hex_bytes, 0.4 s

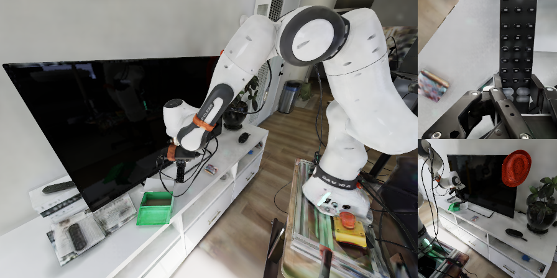R -125 526 593, -3 99 15, -100 -2 -5, 36. Camera 678, 2 53 85, 100 -3 0

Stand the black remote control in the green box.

99C9D07987FE7AA7E5FFC
